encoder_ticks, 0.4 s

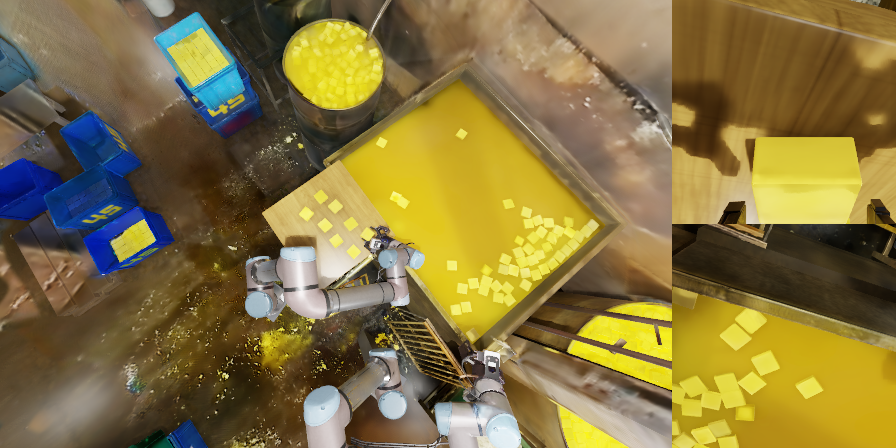R joints 44 -127 110 -94 -69 -40, 375 -409 1071, 49 0 -87, 2 100 1, 88. L joints 41 -57 82 -78 -60 -145, 550 129 758, 4 73 -68, -100 6 1, 66. Camera 323 160 2077, 13 9 -99, 57 -82 0
2550,604,3302,976,1258,1593,88,2517,1404,2981,1157,1369,396,66

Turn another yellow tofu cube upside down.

2550,604,3302,976,1258,1593,88,2517,1416,2996,1131,1370,395,65
